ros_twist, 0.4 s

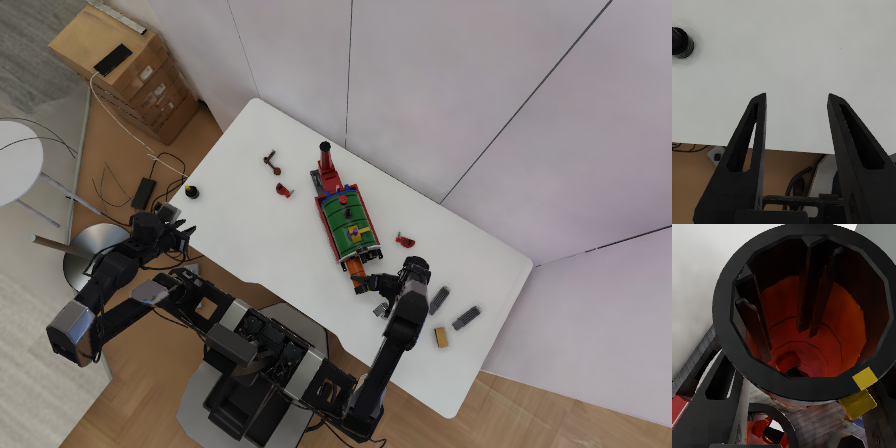R 336 -133 80, -27 86 -43, -38 31 87, 48. L 182 342 268, 67 5 -74, 6 -100 -1, 34. Camera 165 -159 1323, 22 14 -97, 53 -85 0

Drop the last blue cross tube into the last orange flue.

right_twist: {linear: {x: 0.013, y: 0.013, z: 0.000}, angular: {x: 0.00, y: 0.00, z: 0.00}}
right_gripper: {position: 0.003}
left_twist: {linear: {x: 0.000, y: 0.000, z: 0.000}, angular: {x: 0.00, y: 0.00, z: 0.00}}
left_gripper: {position: 0.036}
